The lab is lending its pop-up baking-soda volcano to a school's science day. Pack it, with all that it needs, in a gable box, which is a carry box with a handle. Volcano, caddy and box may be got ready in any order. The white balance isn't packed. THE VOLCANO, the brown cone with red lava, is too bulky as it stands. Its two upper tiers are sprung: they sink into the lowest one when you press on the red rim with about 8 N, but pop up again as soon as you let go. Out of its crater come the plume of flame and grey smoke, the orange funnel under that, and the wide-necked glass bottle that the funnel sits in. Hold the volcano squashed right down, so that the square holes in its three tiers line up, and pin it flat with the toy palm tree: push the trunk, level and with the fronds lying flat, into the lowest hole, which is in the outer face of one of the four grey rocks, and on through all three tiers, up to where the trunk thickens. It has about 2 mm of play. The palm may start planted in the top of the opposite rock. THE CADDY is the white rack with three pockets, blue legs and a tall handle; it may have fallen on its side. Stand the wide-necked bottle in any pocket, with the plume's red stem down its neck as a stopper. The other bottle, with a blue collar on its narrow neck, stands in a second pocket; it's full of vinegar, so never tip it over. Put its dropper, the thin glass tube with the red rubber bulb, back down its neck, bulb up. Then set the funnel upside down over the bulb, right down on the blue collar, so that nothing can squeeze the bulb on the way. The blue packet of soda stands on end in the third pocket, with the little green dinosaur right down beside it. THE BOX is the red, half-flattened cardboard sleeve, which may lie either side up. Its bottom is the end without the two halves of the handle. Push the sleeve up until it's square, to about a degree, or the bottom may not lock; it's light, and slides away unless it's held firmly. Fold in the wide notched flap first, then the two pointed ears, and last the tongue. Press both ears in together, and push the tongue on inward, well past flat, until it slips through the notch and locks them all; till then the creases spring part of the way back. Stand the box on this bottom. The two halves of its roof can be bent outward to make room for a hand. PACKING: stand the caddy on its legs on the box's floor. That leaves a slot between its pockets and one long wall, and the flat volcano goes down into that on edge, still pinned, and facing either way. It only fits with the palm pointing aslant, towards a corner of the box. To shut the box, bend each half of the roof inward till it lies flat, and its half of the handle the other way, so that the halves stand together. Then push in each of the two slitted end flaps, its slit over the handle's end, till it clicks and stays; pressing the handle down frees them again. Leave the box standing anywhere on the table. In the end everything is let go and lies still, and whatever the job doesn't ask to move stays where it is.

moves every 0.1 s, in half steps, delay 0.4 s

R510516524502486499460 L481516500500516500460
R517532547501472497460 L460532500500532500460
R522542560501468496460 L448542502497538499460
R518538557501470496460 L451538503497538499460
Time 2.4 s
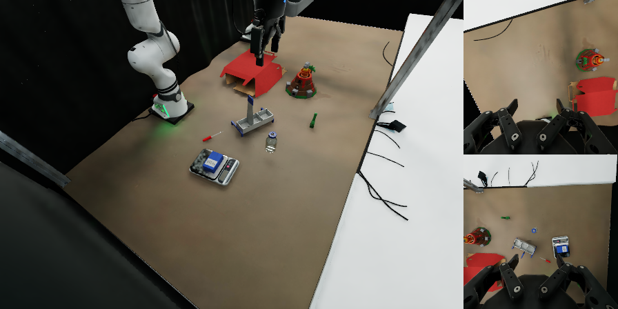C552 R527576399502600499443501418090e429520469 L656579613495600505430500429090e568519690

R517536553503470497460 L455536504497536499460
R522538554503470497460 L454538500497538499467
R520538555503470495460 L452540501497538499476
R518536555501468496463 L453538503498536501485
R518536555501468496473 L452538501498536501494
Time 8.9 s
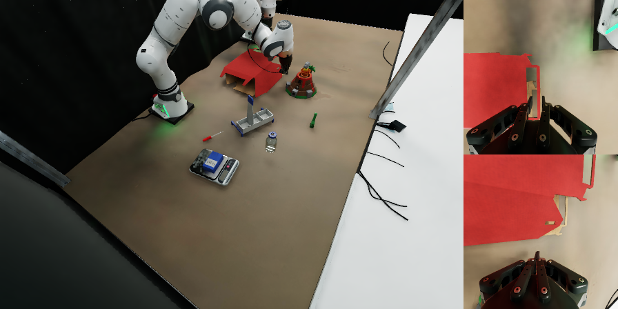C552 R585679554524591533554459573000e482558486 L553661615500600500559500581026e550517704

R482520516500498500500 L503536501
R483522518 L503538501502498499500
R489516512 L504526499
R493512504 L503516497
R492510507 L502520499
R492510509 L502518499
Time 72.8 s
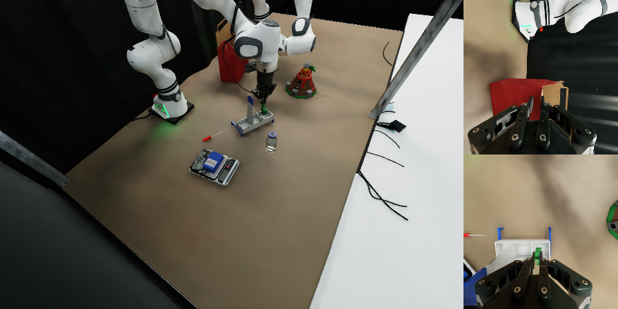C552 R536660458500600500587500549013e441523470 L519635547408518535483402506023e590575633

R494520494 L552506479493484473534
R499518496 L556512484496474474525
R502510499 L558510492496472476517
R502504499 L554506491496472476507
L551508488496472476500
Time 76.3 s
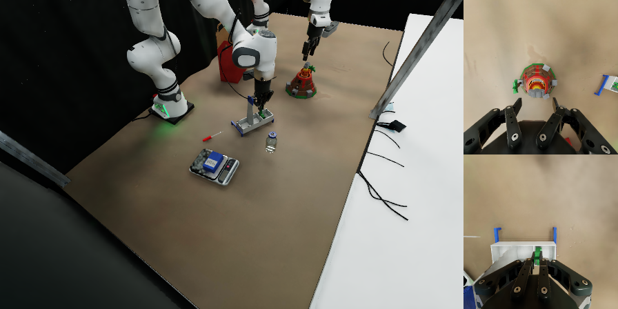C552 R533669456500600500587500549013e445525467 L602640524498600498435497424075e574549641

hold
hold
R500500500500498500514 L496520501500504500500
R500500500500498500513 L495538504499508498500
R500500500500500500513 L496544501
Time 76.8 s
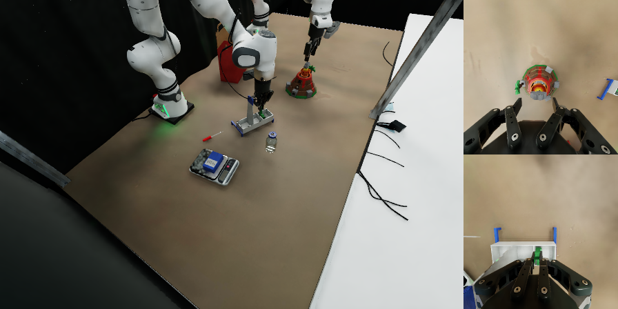C552 R533669456500600500587500549013e445525467 L604641524500600500437500422075e574551639

R500500500500500500505 L498536501
R506472504 L501524497
R513442506 L501526497
R509448508 L501518497
R513456513 L500508500
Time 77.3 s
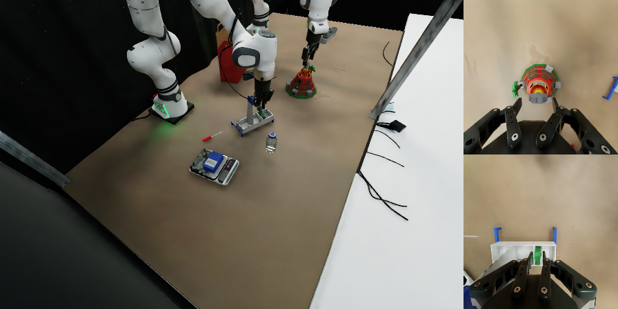C552 R533669456500600500587500549027e444525467 L603647525500600500434500424075e574552638

R525462519
R504454526504510501508 L500498500500500500460
R469462529507522502508 L500502500500500500460
R437482527507526502506 L500502500500500500460
R435486525507528502500 L500502500500500500460
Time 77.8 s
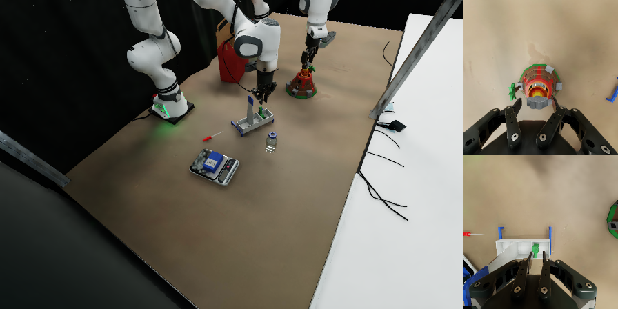C552 R537659458501600499587500550027e440523471 L603651524500600500434500424075e575553638

R435486525507528502500 L500500500498500501460
R434484523507528502500 L500500500498500501460
R436492516507528502500 L500500500501500502460
R438496509509528501500 L500500500501500502460
R442504498508530499500
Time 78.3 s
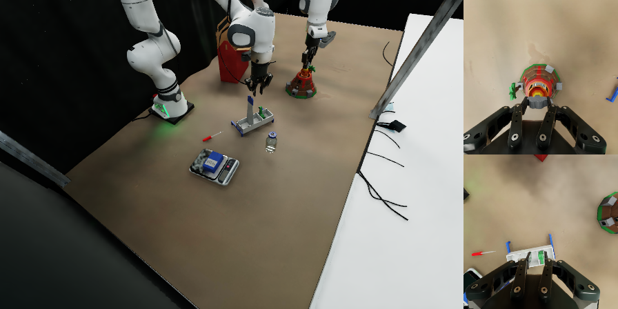C552 R529652464499600505595499532035e432520479 L603651524501600500434500424049e575553638

R443506491508530499500
R445512486508528498500
R447514479508528498500
R448520470508528498500
R449522466508528498500
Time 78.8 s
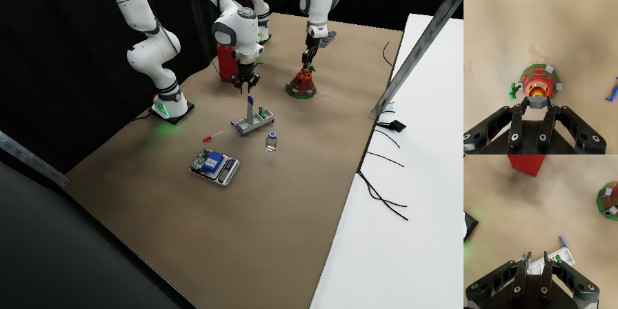C552 R512650467500599513600500503034e418518490 L604651524500600500435500424049e575553638

R451526459507528496500
R452526457507528496500
R452528457508528498500
R455526458508528498500
R455528458507528496500
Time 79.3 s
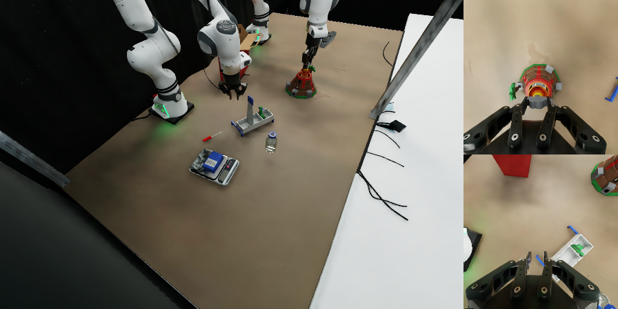C552 R500654461505598520598500478034e412518493 L604651524500600500435500424049e575553638

R454528456507528496500
R454528456505528496500
R457528457504526494500
R456528460504526492500
R453528458504526492500
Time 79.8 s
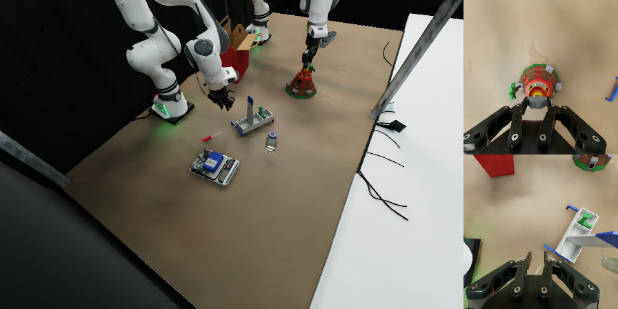C552 R486661449514596525587500450034e411518490 L604651524500600500435500424049e575553638

R455528458504526494500
R457528459504526494500
R460526460504524494500
R466520467503520495500
R475514474503516495500
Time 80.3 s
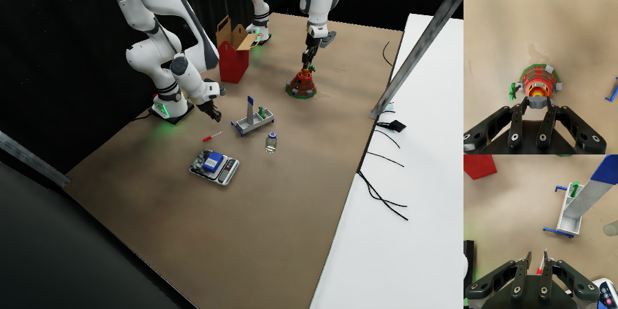C552 R474668438525594524571499430034e413517483 L604651524500600500435500424049e575553638

R487508487501508497500
R487508487501506497500
R487508487502508499500
R485510486501508497500
R488508489499506498500
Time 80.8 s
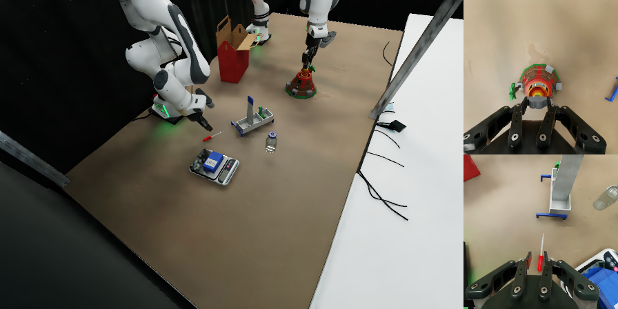C552 R466674430533592522556500417034e416517476 L604651524500600500435500424049e575553638

R491506490499506498500
R492504494
R491504492500504500500
R491504492502506499500
R489506491502506499500
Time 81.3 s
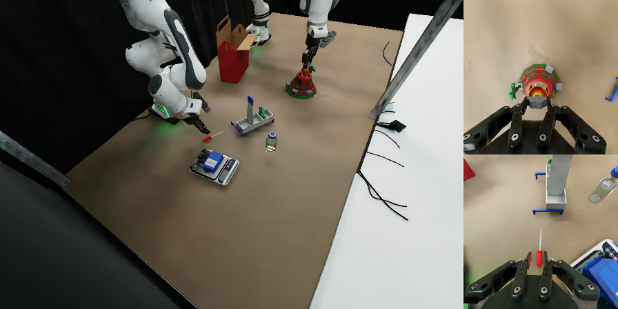C552 R463675427536591521551500414034e417518472 L604651524500600500435500424049e575553638

R494504496
hold
hold
hold
hold
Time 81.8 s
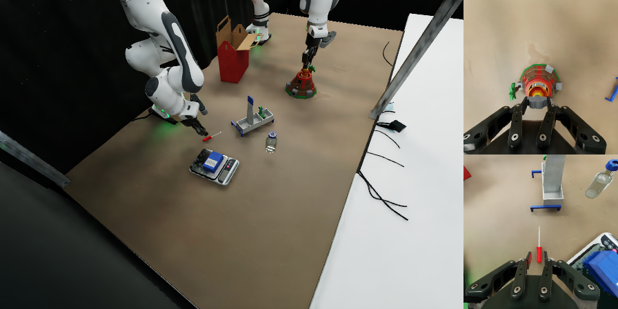C552 R461677425537591521547501412034e418518470 L604651524500600500435500424049e575553638

R499520503 L500476500
R500540500 L500452500
R499546498 L501434502
R505536496 L499438503
R506524498 L499448503
R503524501 L499450504
R499518498 L504454518502510499490
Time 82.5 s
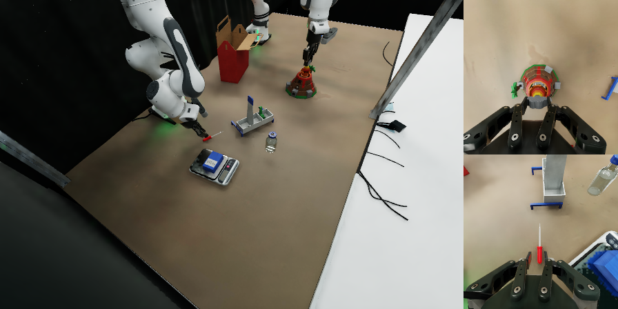C552 R461682426537591521547501412034e421519466 L604645524500600499435499424049e575551639

R501506496 L507464529502520499490
R501498497497500499466 L512480544500528500490
R499498498497500499466 L513486553500534500490
R498500501500500500469 L512488557500534500490
R498500501500500500479 L511488555499534498490
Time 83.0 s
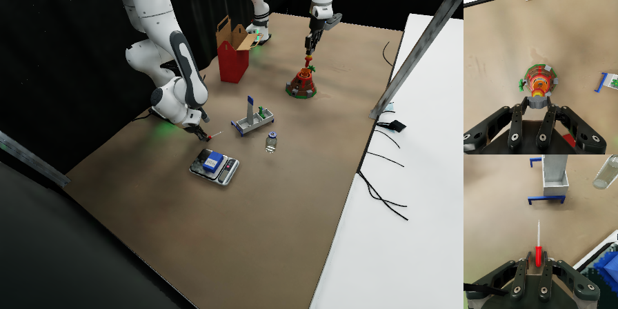C552 R461688426537591521547501412034e428522458 L604632525500600500432500427049e574548642

R500500500500500500488 L513488553499534498490
R500500500500500500490 L513488555500534500490
R500500500500500500492 L513488555500534500490
R500500500500500500492 L513488555500534500490
R500500500500500500492 L511488555500534500490
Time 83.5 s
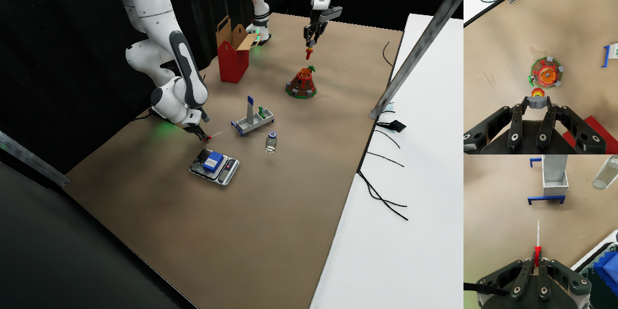C552 R462687425537591520548500412009e428522458 L607628539500600500412500453049e574536654

L511486553500534500490
L511488553498534501490
L511488553498534501490
L511488553500534500490
L513486553500534500490
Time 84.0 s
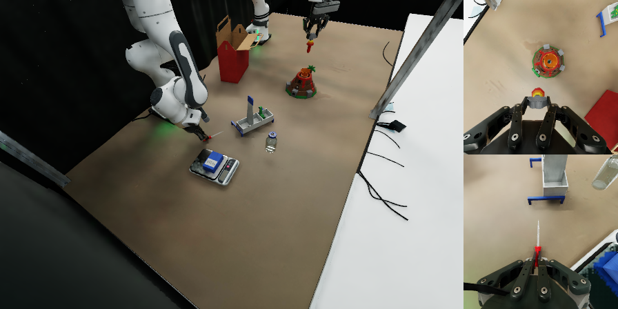C552 R462687425537591520547500412008e428522458 L611624554500600500401500485049e572528665

L511486553500534500490
L513486555500534500490
L512488549500532500490
L508490539499526503490
L508492531499520503490
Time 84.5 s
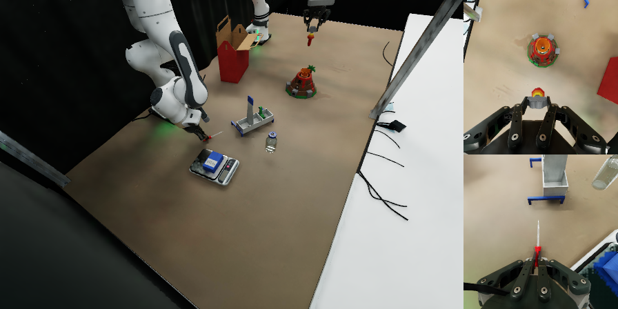C552 R462687425537591520547500412008e428522458 L614621568500600500402500517049e568522676

L504494518500510500490
L502496514500510500490
L502496514500512500490
L506494517500510500490
L505492515500508500490
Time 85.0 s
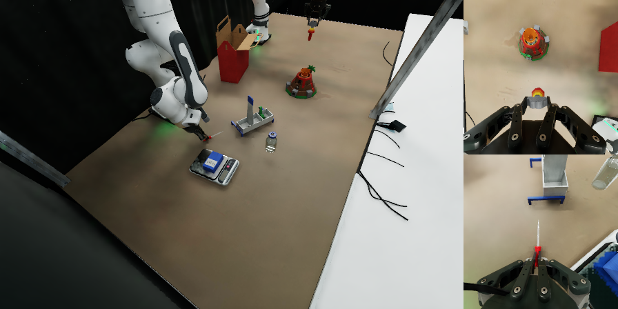C552 R462687425537591520547500412008e428522458 L616619578500600500409500541049e564519684

L501496510
L504498511500506500490
L504496511500510500490
L504494511500508500490
L502496506
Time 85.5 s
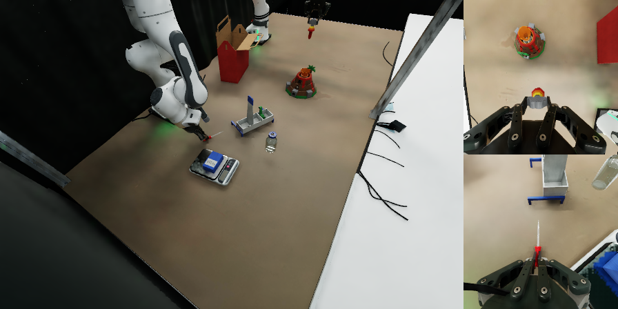C552 R462687425537591520547500412008e428522458 L617618582500600500413500548049e562519687

hold
hold
hold
hold
R500472500
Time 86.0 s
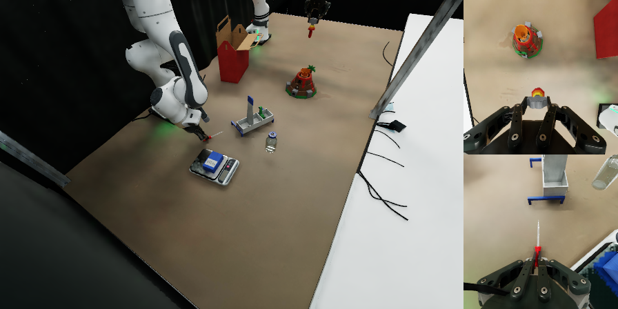C552 R462687425537591520547500412008e427522459 L618618584500600500415500553049e561518688

R500444500
R508432499507506502493
R517446501513514506493
R529468493521520512493
R539472492525524513493
R543470490527524512493
R541470489527524512493
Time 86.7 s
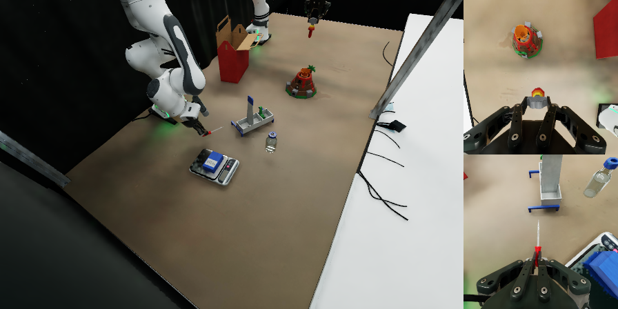C552 R463677425537590521544502410008e420518468 L618617584500600500415500553049e561518688

R541472489528524514493
R542472488528524514493
R541472491526524517493
R541470491524522517493
R541470491523522520493
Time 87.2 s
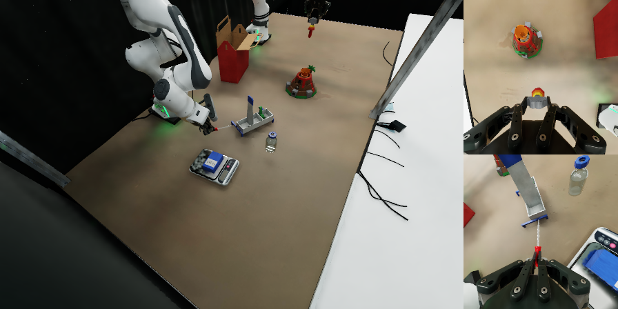C552 R473669423534588533521527406008e420518469 L618617584500600500415500553049e561518688

R542472488525522519493
R542472488525522519493
R542472488525522519493
R541470491524522522493
R541470491522520522493
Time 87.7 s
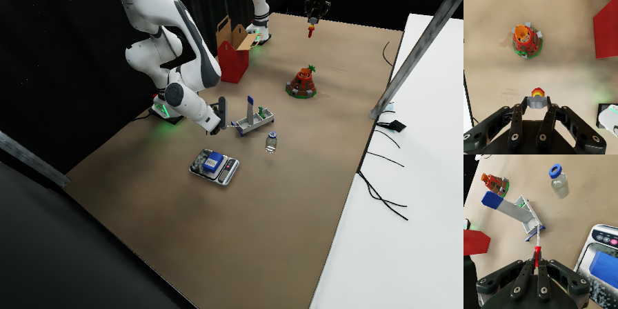C552 R484661420529584546494549413008e424520463 L618617584500600500415500553049e561518688

R542472488522520522493
R542470488523520524493
R542472488523518526493
R542470488523518526493
R542470488523518524493
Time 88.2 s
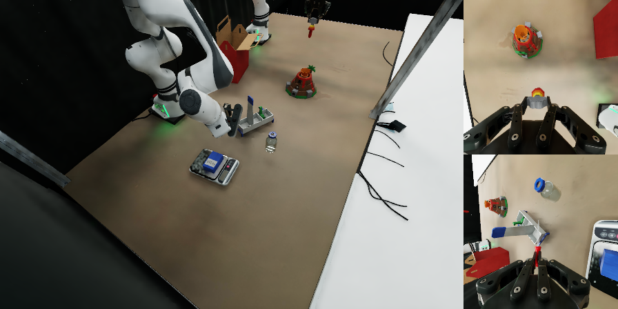C552 R495653418525578557467563430008e430523456 L618617584500600500415500553049e561518688

R541470489521520525493
R542470488519518527493
R545470490520516529493
R544472488520514529493
R542472487520514529493
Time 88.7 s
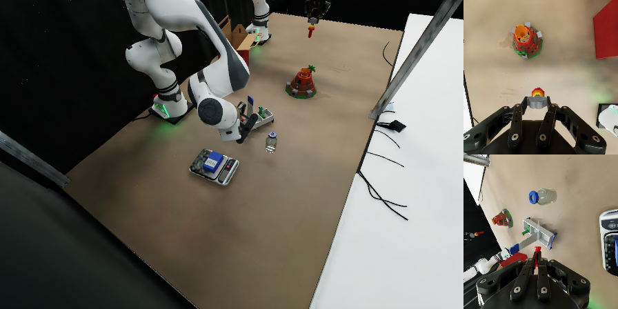C552 R506645415520570568440564452008e437528448 L618617584500600500415500553049e561518688

R544476488520516529493
R546478487520516529493
R549488488518514530493
R548490487518512530493
R551494488517510532493
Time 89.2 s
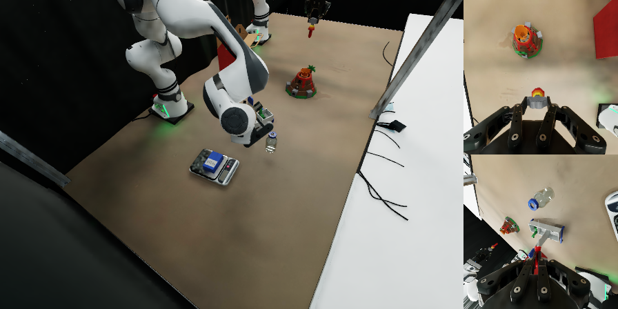C552 R517637412514562578419552473008e444536440 L618617584500600500415500553049e561518688

R550498486517510532493
R548502487514510529493
R541504489512508525493
R530502490511506520493
R519500494506502511493
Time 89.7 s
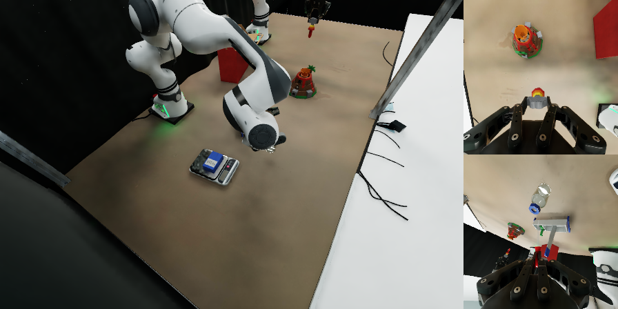C552 R528634410509553585406531490008e452547432 L618617584500600500415500553049e561518688

R515500495505502509493
R516498497506504511493
R518502496506504511493
R516506497506502511493
R508502499504500505493
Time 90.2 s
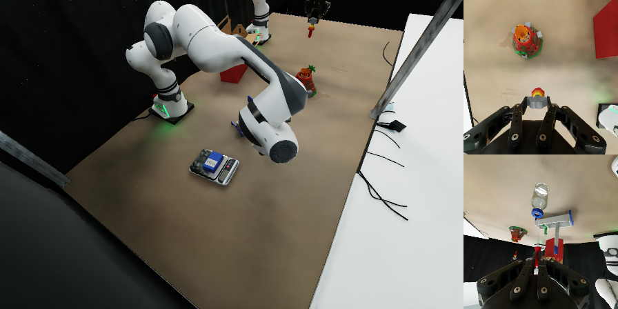C552 R537635407505545589401513499008e459562425 L618617584500600500415500553049e561518688

R510500499504502505493
R510502499505504509493
R515502500505502509493
R508504499
hold
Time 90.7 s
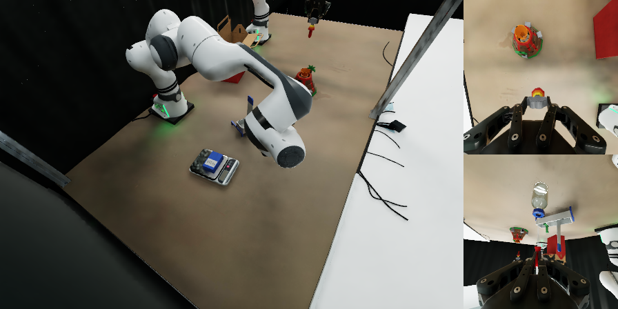C552 R540635406504542591400504502008e461570422 L618617584500600500415500553049e561518688

hold
hold
R501504504
hold
hold
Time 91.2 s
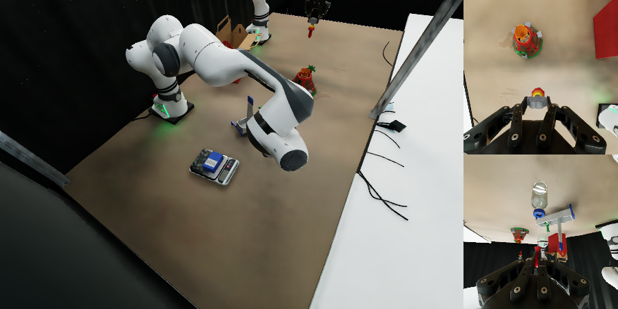C552 R542635406504540591400500504008e462575421 L618617584500600500415500553049e561518688

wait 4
R500508500497500499493
R499516498497500497493
R498520501
R496520501
R498520501
